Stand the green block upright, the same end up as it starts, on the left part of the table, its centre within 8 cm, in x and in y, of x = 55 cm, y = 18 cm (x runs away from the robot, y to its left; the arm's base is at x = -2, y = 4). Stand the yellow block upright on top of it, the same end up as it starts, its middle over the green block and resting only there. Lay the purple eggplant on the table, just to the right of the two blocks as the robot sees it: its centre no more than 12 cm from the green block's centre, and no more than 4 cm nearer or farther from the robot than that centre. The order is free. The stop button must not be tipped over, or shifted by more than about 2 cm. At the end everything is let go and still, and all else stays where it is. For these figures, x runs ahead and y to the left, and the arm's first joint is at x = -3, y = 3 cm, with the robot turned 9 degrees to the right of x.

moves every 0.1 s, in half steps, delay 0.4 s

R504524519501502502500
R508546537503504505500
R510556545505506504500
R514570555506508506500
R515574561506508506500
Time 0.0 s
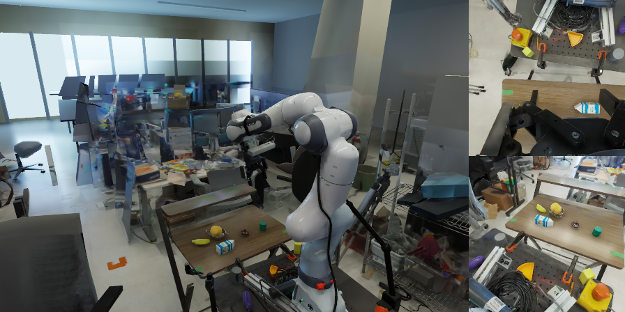C518 R529636559526595484421512440087e572548469

R516578562507508508500
R517580567507508508495
R517580567507508508495
R517578567507508508500
R516578565509508507500
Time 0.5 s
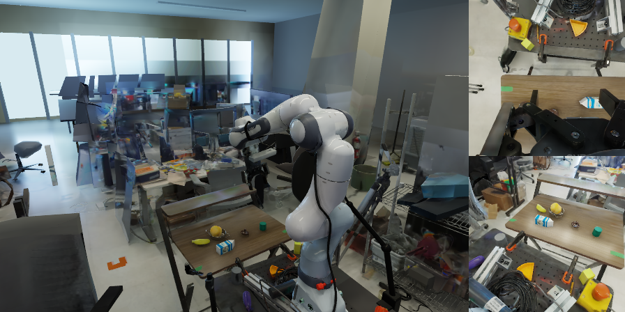C518 R531647566523596485418510443087e570548474

R516578565509508507500
R516578565507506508500
R516580565507508508493
R515580568507508508493
R513578569507508508495
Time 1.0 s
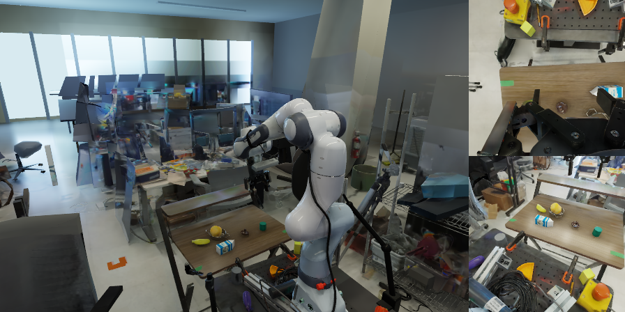C518 R533661578518598487415508448082e567550484

R511576573508508509500
R509576574508508509500
R507576575506508510500
R507578575506508510493
R506578576504508511494
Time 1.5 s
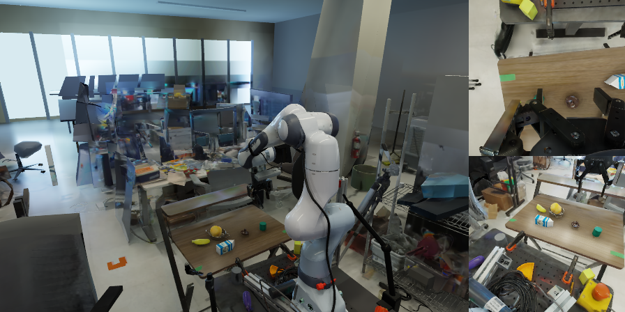C518 R537676588513599490412507452075e565554495

R507578578506508510500
R507580578506506510500
R507580575506506510500
R507578570506506510500
R504558558505506509500
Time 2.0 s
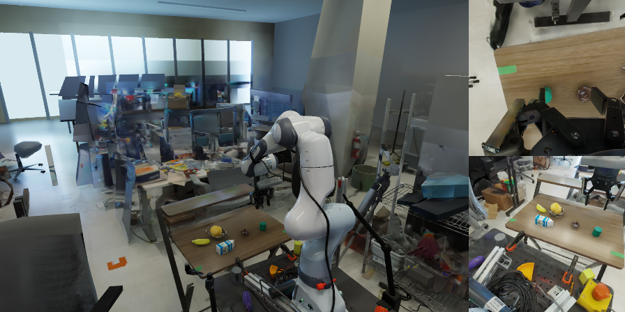C518 R539690599509599494410505457069e562560507

R502550550505504509500
R500542542504504507500
R498538536504502507500
R499534533503502505500
R499530529503502505500
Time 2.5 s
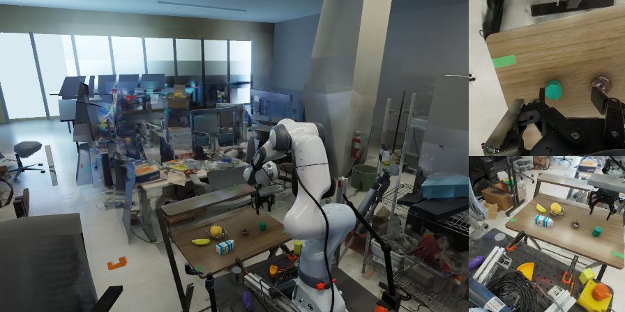C518 R541704609505600496408503461069e561568518

R498526527503502505500
R498522524503502505500
R498520524503500505500
R500518523503500505500
R500518523503500505500
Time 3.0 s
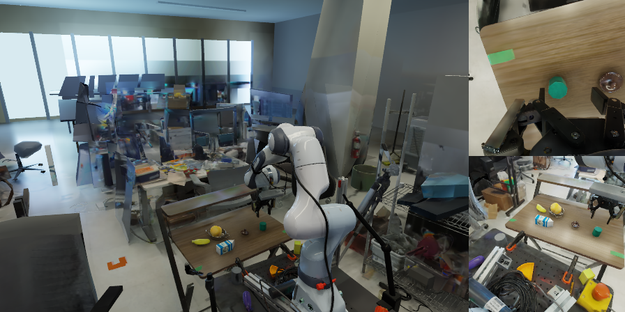C518 R542711613503600497407502463069e561572523

R498512520503500505500
R496508516
R495504515
R496502512
R496500512
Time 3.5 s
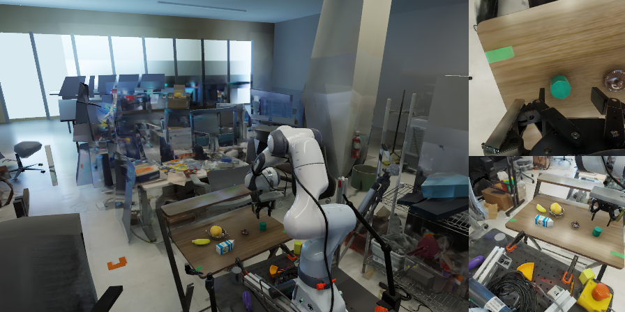C518 R542714615502600498407502464069e561575526

R496502509
R499502505
hold
hold
hold
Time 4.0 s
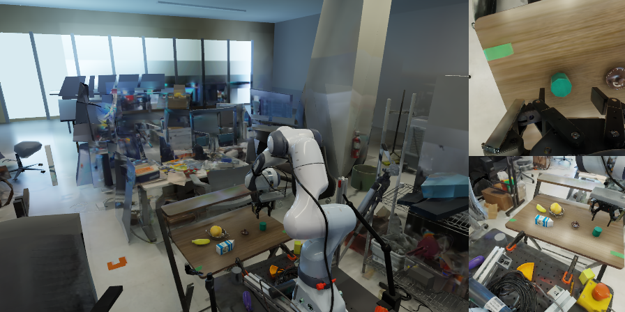C518 R542715616501600499407501464069e561575526

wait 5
R500526507500510500500
R500552512500518500500
R499576514500522500500
R502590515499520498500
R504580514501516497500
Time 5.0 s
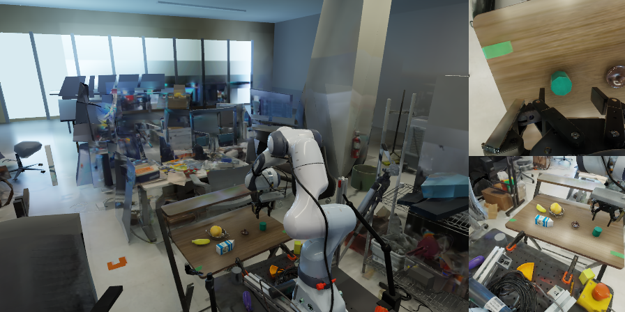C518 R542715617500600499407500464069e561576527

R503562512501510497500
R503546512501508497500
R503536510501506497500
R503522510501506497460
R504512507501506497460
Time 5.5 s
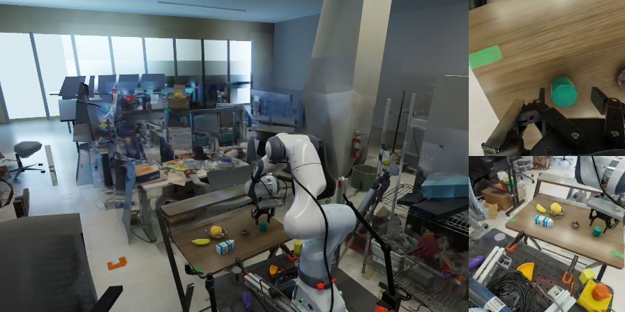C518 R541728617499600499404499471069e559583532

R503506505501506497460
R505502504501506497460
R504500502501504497460
R505502501501504497461
R505502501501504497461
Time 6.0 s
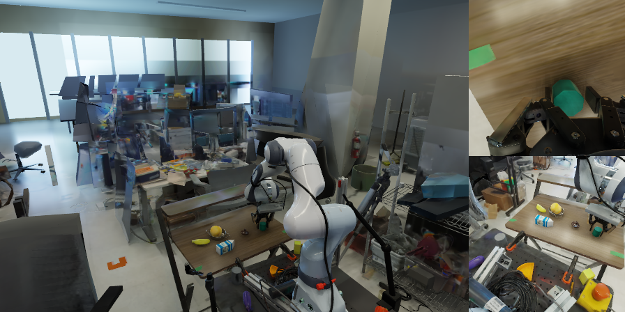C518 R541733618499600498404499472049e559588535

R504500502501502497461
hold
hold
hold
hold
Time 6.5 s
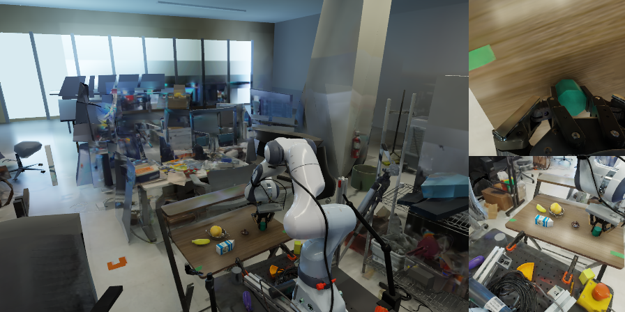C518 R542733619499600499403499474038e559588535

R500480500
R502460499
R502432499
R503408493
R503418486
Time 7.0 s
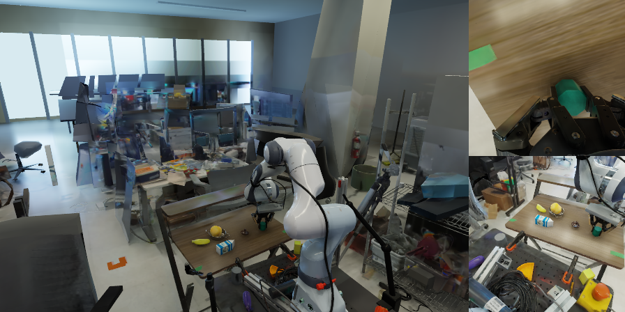C518 R542733619500600499403500474038e558588535

R506438478
R508464470495500499490
R511482468493500497490
R510488473
R506490483
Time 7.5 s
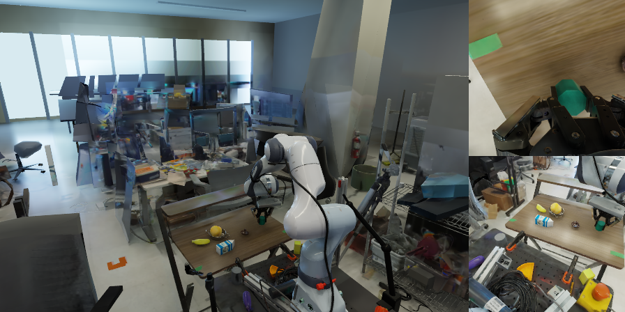C518 R541725623499600502403500474038e558584533

R503492493
R502494499
hold
R500500504
R500502504
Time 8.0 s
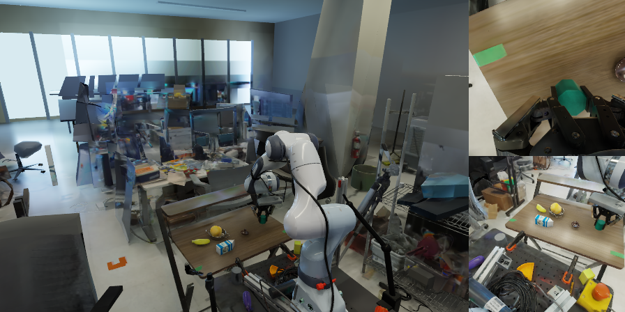C518 R542722619500600499403500474038e559581531

R500502504
R498502504
R498502504
R498502504
R498502504
R499502503
R480476491500496500490
R462448476500494500490
R442442458500492500490
R429444440501492502490
R426456427499492503490
R450474439498494501490
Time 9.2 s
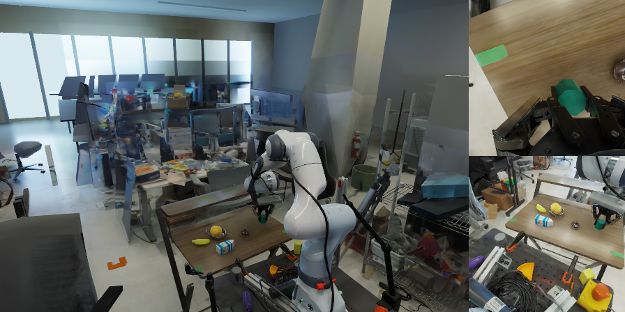C518 R541720618501600499404500473038e559579529

R453484440498494501490
R450490439500492500490
R438490435501492502490
R449492449501494502490
R444490449502494503490
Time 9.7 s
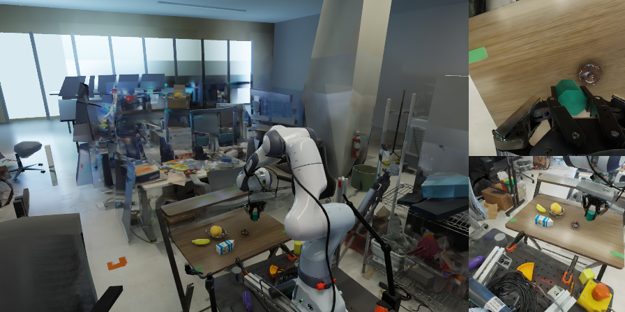C518 R528712611501600499405501469038e555573523

R442492449502494503490
R433494442502492503490
R447496455505494504490
R444496452505494504490
R441494451505494504490
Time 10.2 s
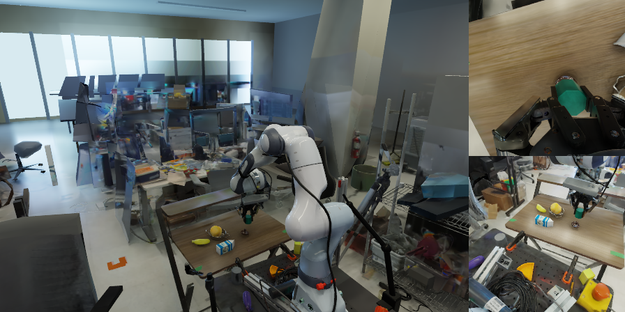C518 R518712601502600497406501465038e552571519

R432494445505492504490
R447494457505494504490
R443494455506494506490
R439496452506494506490
R431496446506492506490
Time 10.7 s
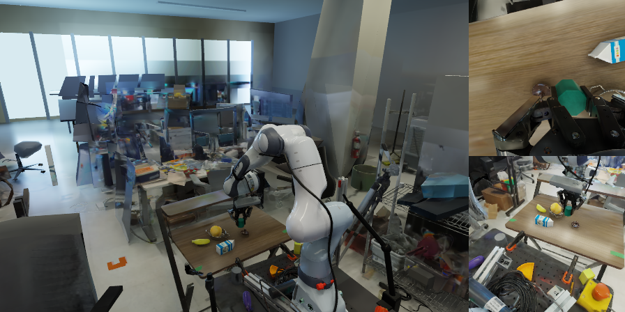C518 R507712592502600497408501461038e549569516

R447496457505494504490
R443496455503494505490
R440494454503494505490
R431496446503492505490
R447496457505494504490
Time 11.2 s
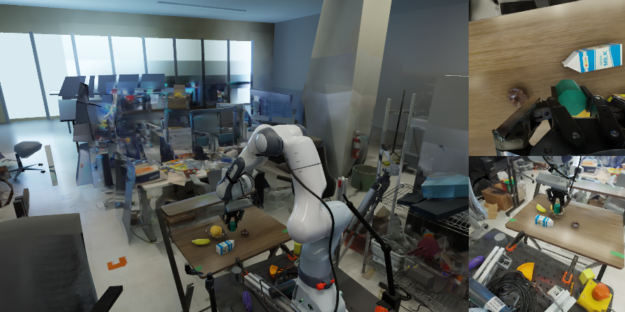C518 R496712583502600497410501457038e545568512

R443496455503494505490
R439496452503494505490
R431496446503492505490
R445496458503494505490
R439500457503494505490
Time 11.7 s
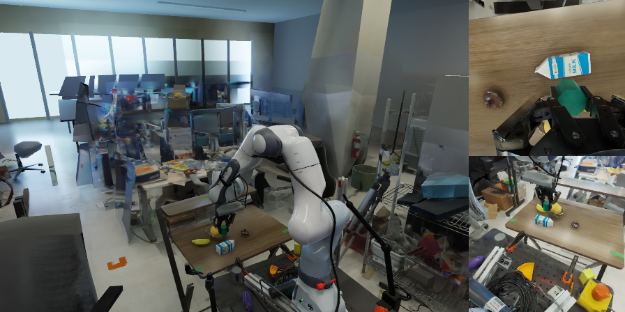C518 R485712574503600498412501453038e541568509

R437502456503494505490
R426506451503492505490
R439506464503494505490
R435516464501494506490
R431528467501494506490
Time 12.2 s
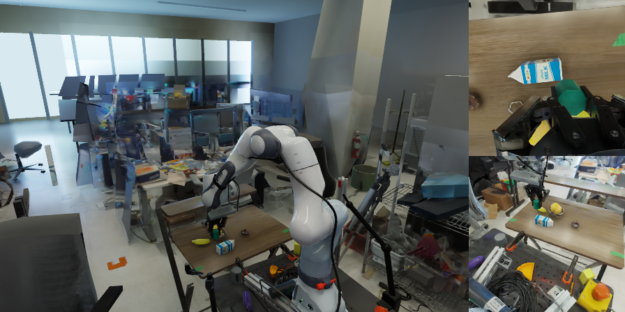C518 R475712565503600498414501450038e538568507

R421538461500492504490
R424562466501492506490
R434576474501494506490
R448582487501496506490
R459576497501498506490
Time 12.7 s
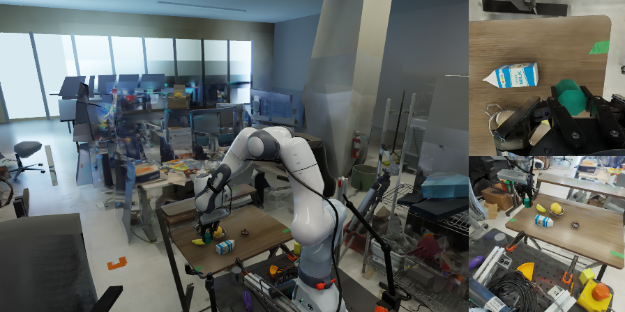C518 R465712556503600499416502446038e534569504

R468566505501498506490
R473554509501498506490
R477544512501500506490
R479536512503500505490
R481532511503500505490
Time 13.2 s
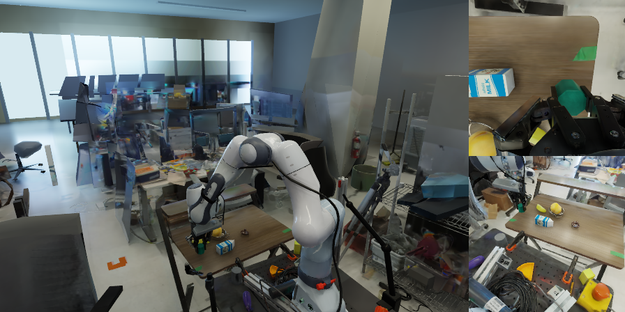C518 R458723549503600498418502443038e527576506

R481530511503500505490
R482528509503500505490
R482530509502500508490
R482528509502500508490
R483522510503500505525
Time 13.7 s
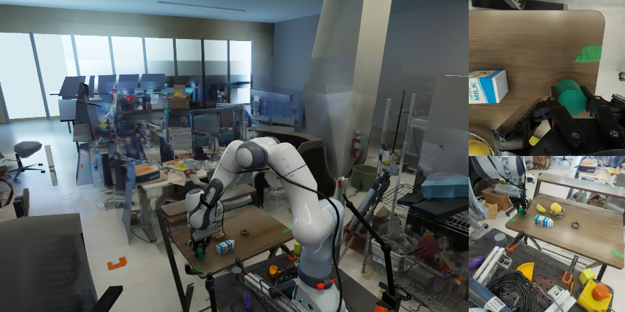C518 R457729549503600498418502443038e524580508

R483516510503500505525
R483512510503500505525
R484510507503500505518
R485510506501500506508
R488510507
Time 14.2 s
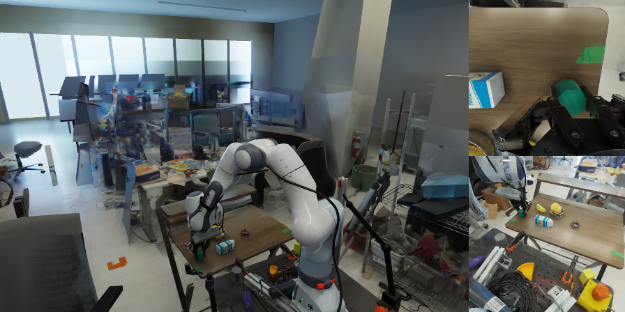C518 R457732549503600498418501443042e523582509

R491510505
R495506503
hold
hold
hold
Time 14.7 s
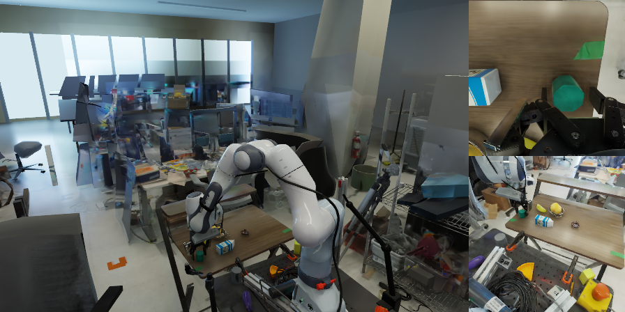C518 R455733550501600499418500443064e522583509

R502496499
R502498499
R503498498
R502498496
R502498496
R500498496
R500498496
R500498496
R502498496
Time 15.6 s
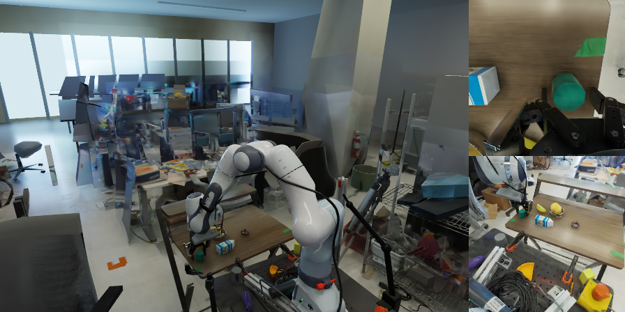C518 R455734551500600499418500443064e522584510

R502498496
R503498498
R503498498
R503498498
R502498496
R502498496
R501498497
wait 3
R502460499
R503422498
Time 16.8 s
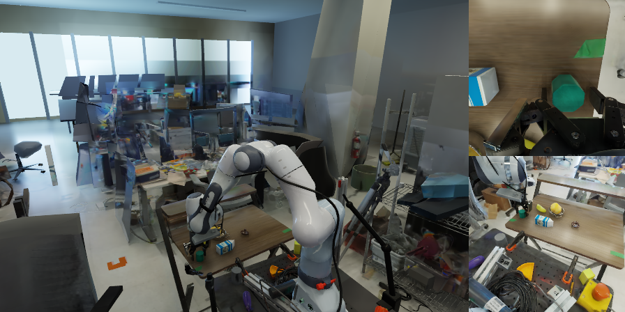C518 R455734551500600499418500442064e522583510

R521396473499508494500
R544382446496514489500
R562398424494518485500
R570420414494520485500
R571440411494522485500
R570454414494522485500
R568462415496522486500
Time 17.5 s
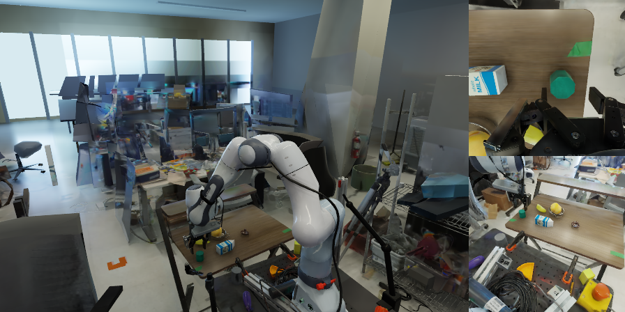C518 R456721548501600498417500444064e527575505

R565462417496520486500
R565464417496520486500
R564462415496520486500
R563462418497522488500
R563462418497522488500
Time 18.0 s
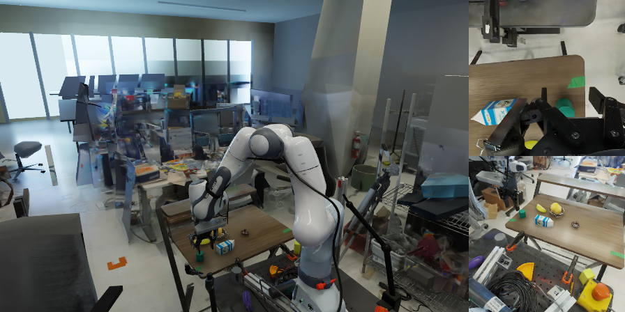C518 R467712533507600494412504453064e535564496

R561460419497522488500
R561460419497520488500
R559460419497520488500
R559462419497520488500
R559462419497520488500
